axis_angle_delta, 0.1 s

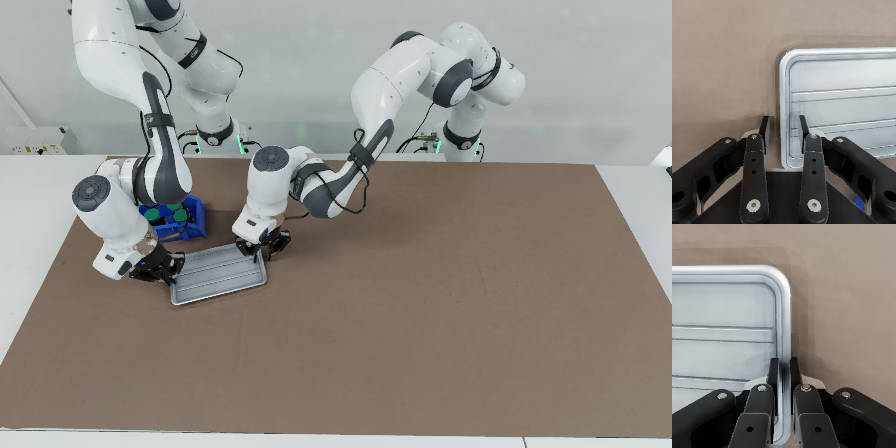R 576 -426 25, -3 8 -100, 29 -95 -8, 10. L 507 -208 21, 6 -19 -98, 28 -94 20, 34. Camera 1034 -24 881, -60 1 -80, 0 100 1

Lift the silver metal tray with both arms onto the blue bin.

right position: 0.0 0.0 0.0; gripper: 0.0
left position: 0.3 -0.3 -0.9; rotation: -0.90 -0.32 0.30 0.2; gripper: 3.4
